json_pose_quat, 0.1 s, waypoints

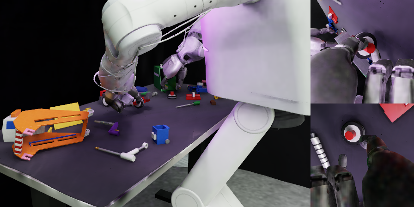R 453 -228 58, 24 -43 -87, -87 -49 0, 37, tips -42 -71 201, -38 -116 199, -18 -75 99, 1 -78 91, 19 -87 80. L 443 65 47, -26 -72 -64, 92 3 -40, 14, tips -40 85 193, -39 106 194, -17 75 101, 3 76 93, 21 82 84. Camera -227 922 338, 54 -80 -26, -83 -56 0
{"right": {"position": [0.453, -0.228, 0.058], "rotation": [0.131, 0.835, -0.486, 0.222], "gripper": 0.037, "thumb": [-0.042, -0.071, 0.201], "index": [-0.038, -0.116, 0.199], "middle": [-0.018, -0.075, 0.099], "ring": [0.001, -0.078, 0.091], "little": [0.019, -0.087, 0.080]}, "left": {"position": [0.443, 0.065, 0.047], "rotation": [0.139, 0.571, 0.704, -0.398], "gripper": 0.014, "thumb": [-0.040, 0.085, 0.193], "index": [-0.039, 0.106, 0.194], "middle": [-0.017, 0.075, 0.101], "ring": [0.003, 0.076, 0.093], "little": [0.021, 0.082, 0.084]}}

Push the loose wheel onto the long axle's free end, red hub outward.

{"right": {"position": [0.453, -0.231, 0.057], "rotation": [0.131, 0.834, -0.488, 0.222], "gripper": 0.040, "index": [-0.037, -0.115, 0.199]}, "left": {"position": [0.443, 0.066, 0.047], "rotation": [0.139, 0.571, 0.705, -0.397], "gripper": 0.000, "thumb": [-0.040, 0.084, 0.194]}}
